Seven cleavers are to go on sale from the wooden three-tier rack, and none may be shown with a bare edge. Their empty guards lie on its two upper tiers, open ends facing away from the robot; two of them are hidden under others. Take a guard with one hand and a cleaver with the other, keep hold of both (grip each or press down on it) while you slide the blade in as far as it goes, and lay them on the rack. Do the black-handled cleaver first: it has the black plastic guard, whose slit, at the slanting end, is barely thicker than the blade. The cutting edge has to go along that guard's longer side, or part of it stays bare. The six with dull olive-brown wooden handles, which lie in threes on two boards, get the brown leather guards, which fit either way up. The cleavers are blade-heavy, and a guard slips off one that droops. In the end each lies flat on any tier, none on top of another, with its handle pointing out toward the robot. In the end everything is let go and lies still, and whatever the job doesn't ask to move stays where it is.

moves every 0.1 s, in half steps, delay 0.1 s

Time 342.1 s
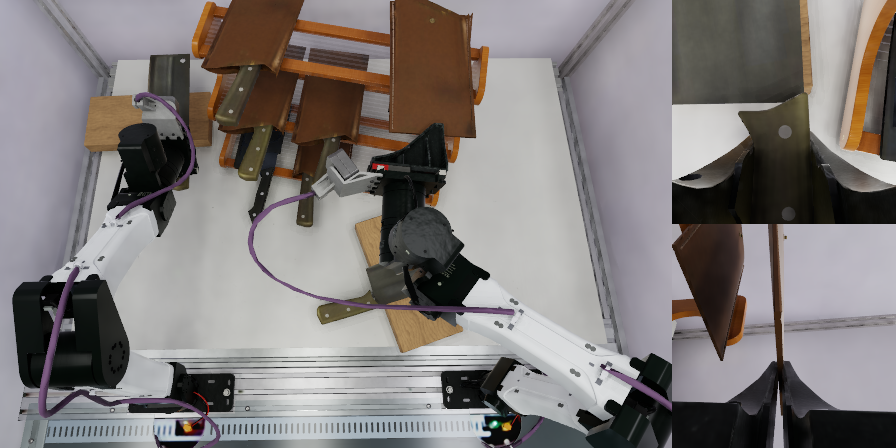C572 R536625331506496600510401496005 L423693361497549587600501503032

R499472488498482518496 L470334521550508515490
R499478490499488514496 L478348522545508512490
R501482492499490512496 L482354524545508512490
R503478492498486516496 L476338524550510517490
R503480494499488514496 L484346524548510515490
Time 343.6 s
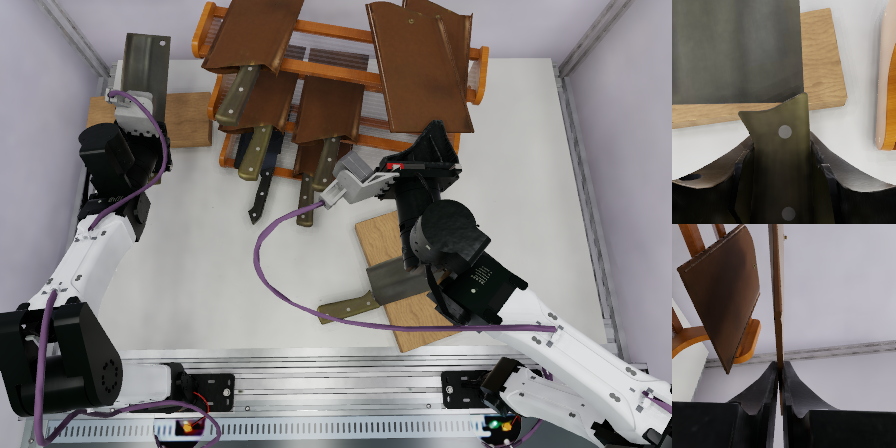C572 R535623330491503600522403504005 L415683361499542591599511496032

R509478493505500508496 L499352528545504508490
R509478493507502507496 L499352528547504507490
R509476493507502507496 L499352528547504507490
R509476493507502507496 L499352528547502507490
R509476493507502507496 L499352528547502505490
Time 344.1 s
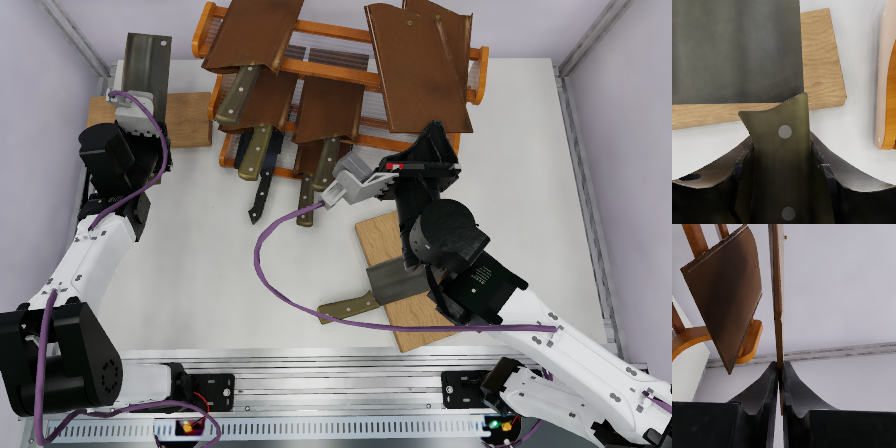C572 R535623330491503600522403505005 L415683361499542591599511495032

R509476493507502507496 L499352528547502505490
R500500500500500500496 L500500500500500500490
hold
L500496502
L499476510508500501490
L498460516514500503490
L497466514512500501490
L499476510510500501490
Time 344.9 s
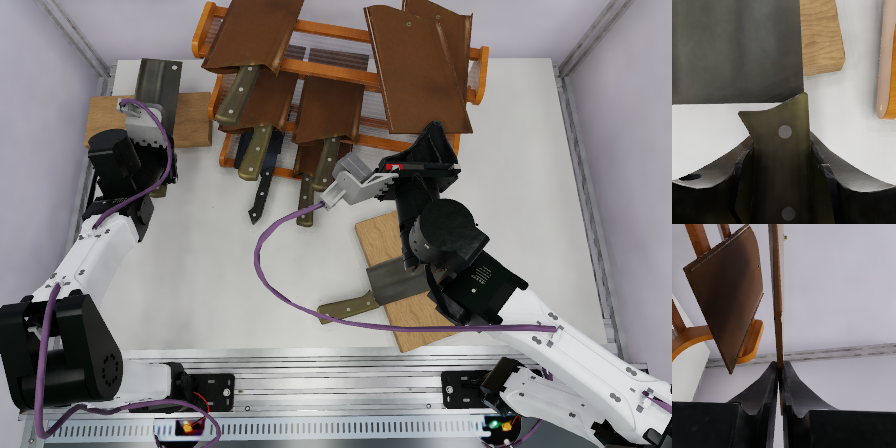C572 R535623330491504599521402506005 L416693356500553585599509494032

L499474512510500501490
L498464518514500503490
L497450526520500502490
L495438531524500504490
L495434533526500503490
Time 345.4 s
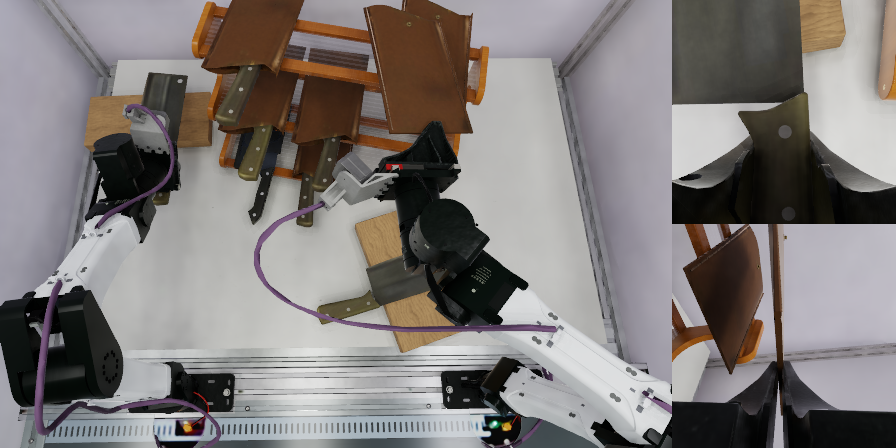C572 R535623330491504599521402506005 L416698354501558581599508493032

L495434533526500503490
L495432535526500503490
L495432535526500503490
L495432535526500503490
L495430535526500503490
L495432535526500503490
L495432535526500503490
L495432535526500503490
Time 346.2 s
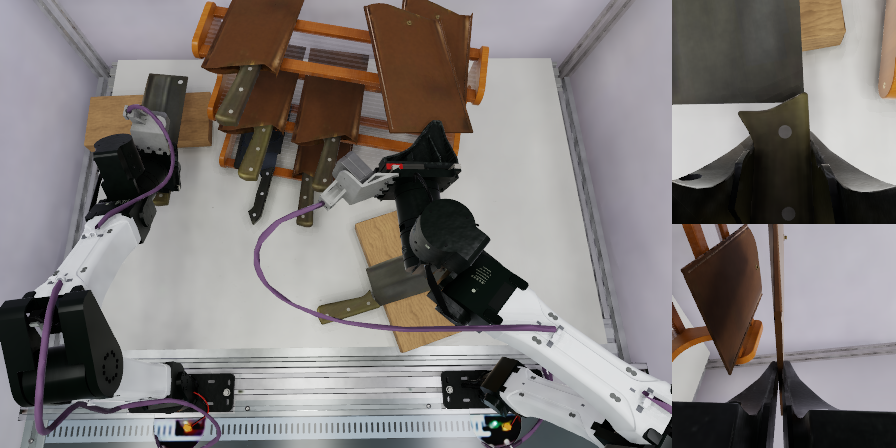C572 R535623330491503600522403505005 L416698353501558581599508493032

L495432535526500503490
L500500500500500500490
L500500500
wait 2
L500496502
L500496504
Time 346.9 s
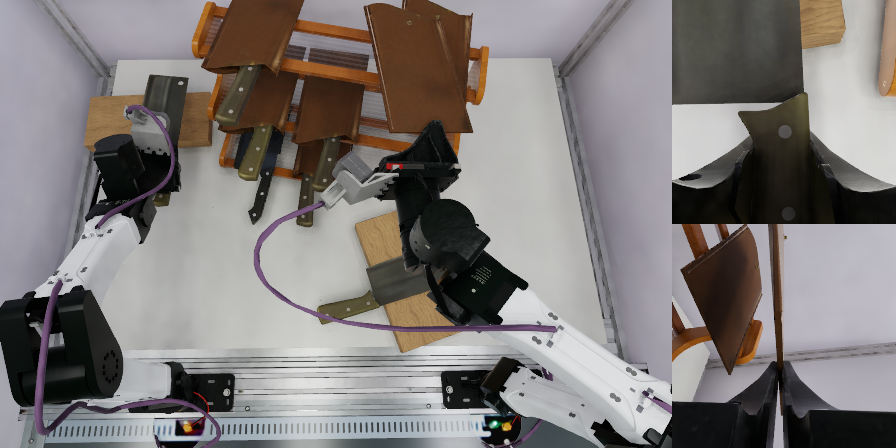C572 R535623330491503600522403505005 L416699353501559581599507493032

L500496504
L500496504
L498494504
L500494504
L500496504
L498494504
L498494504
L500494504
L500494504
L498494504
L498496504
L500496504
L498494504
L500496504
L500496504
R500496500500498502496 L497466512512500503490
R502494500498496504496 L496436520522500504490
R502490500499494506496 L495412527531500505490
R504486502497492506496 L495384529539500506490
R504484500497490508496 L495356529545500508490
R506484497495488509496 L495338529551500507490
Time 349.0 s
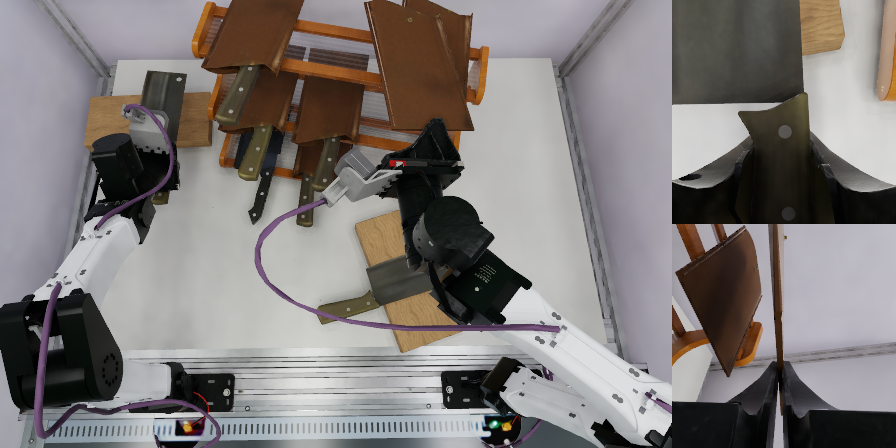C572 R536621330489503599525403506005 L416694354501555584599509494032

R502490498497488506496 L495354527547500507490
R502492498495488507496 L490354525545502510490
R500492498493486509496 L488356521545504512490
R502490498491484511496 L484346518546506516490
R502492498493486509496 L486358519544506514490
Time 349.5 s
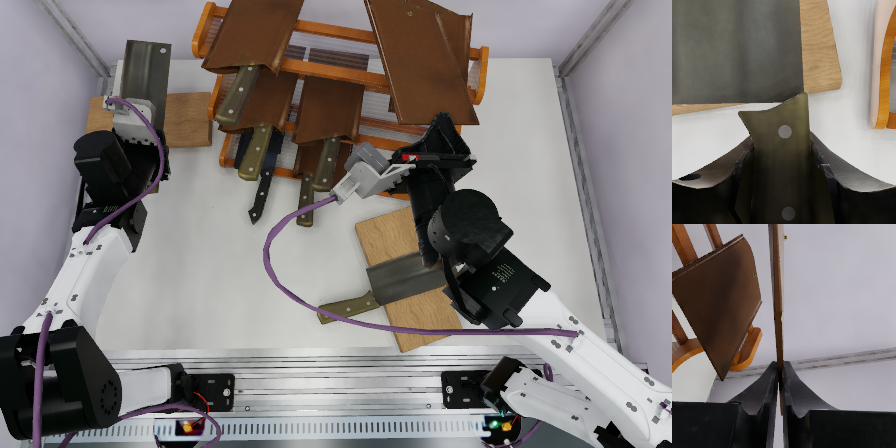C572 R537618331484504599531405509005 L415680355499542591599513495032

R504490496491484511496 L482344520548508517490
R502490496489480513496 L480336520550512521490
R500494498491484511496 L484356518544510518490
R498498496493486509496 L488364517540510518490
R497496494489482511496 L487354515544512522490
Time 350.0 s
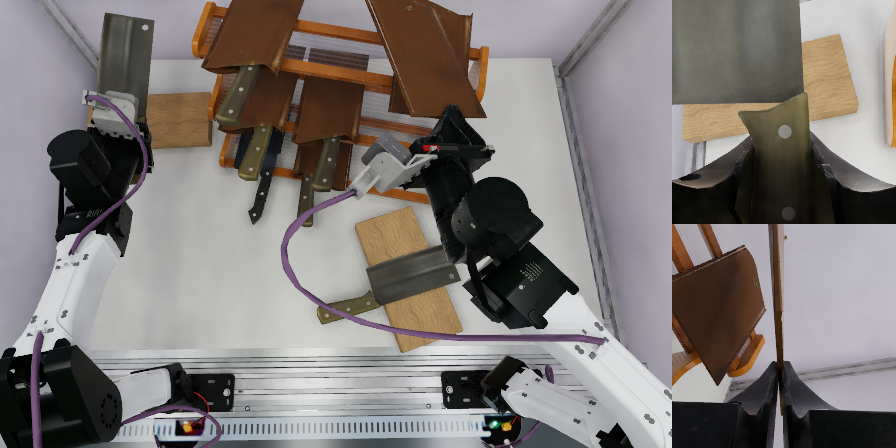C572 R539615331478505597537408513005 L411669356500531595598520494032

R500494496487478515496 L483342516547518528490
R504492496489482513496 L485352514545516526490
R499494492491484511496 L487360511542512522490
R495494490489480513496 L491352509545516528490
R497494494486476517496 L491340509547522534490
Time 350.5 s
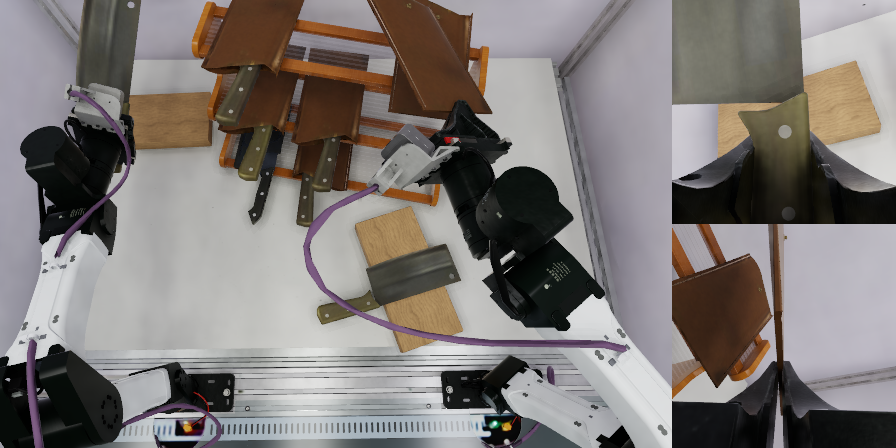C572 R541613332471507595543412520005 L407660358503521598595529491032

R500494496487480515496 L489352507545518530490
R501492494486478517496 L489342509548520536490
R497492488482474520496 L495346509548524540490
R499490488478468524496 L501350508546528544490
R503490490476468526496 L503350510549530547490
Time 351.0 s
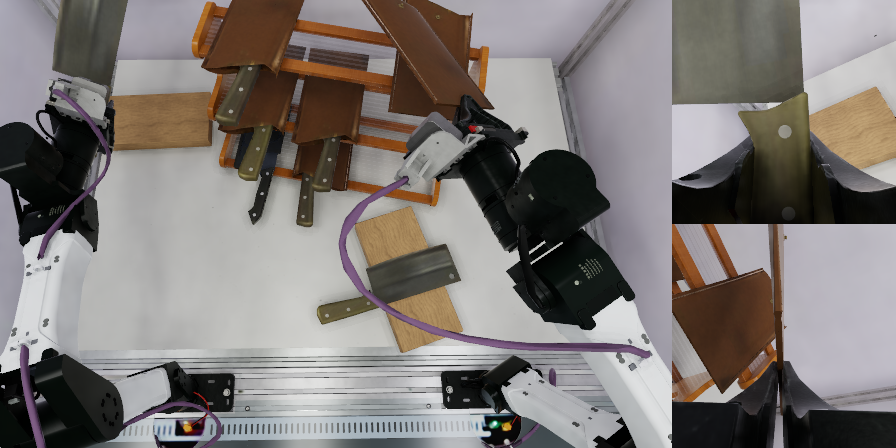C572 R544610332461510592551419530005 L404646360510509599589544487032

R499494488475466529496 L509364513547532548490
R491502487473462529496 L517384514543534548490
R487508487470460527496 L524404516537534547490
R485512491469460527496 L525414514535534547490
R483516494467460527496 L529418511533532547490
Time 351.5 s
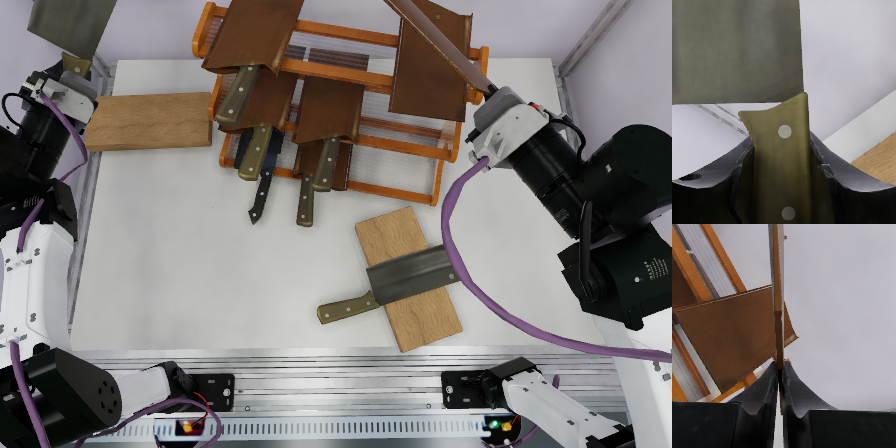C572 R550604332448509585559433544005 L405630362528494596573566483032

R485518493465460528496 L533416509535532547490
R487518489465460528496 L537420506535532547490
R487514487465460528496 L539426504535532545490
R486512485467458527496 L539434504532530543490
R488512485467458527496 L539444504530530543490
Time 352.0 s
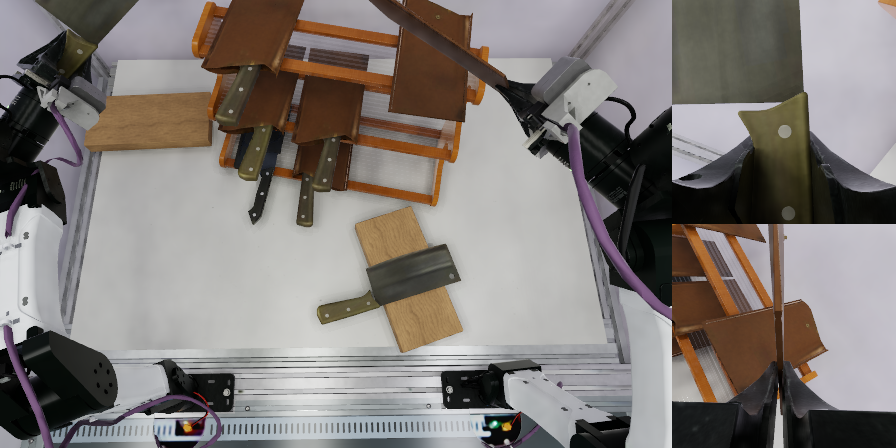C572 R553602332433510574561450562005 L411620364549489587551584483032

R490514485464460526496 L541450504530530541490
R490516485464460526496 L543456504528530539490
R490514483464460526496 L546464501528530537490
R490516481464462526496 L549470503526530538490
R492514481466462523496 L551474503526532536490
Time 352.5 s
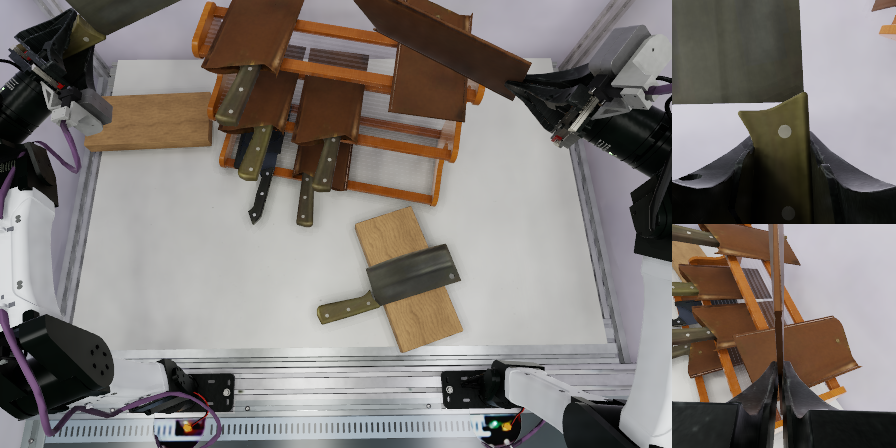C572 R555599332420507560555468577005 L417613365566488574527596492032

R490512481466464521496 L553480503523532534490
R488512483470466519496 L559488502521532528490
R488512483470468517496 L560494500516530525490
R484516483471470515496 L560496500512528519490
R485514485475472512496 L554496501509524513490
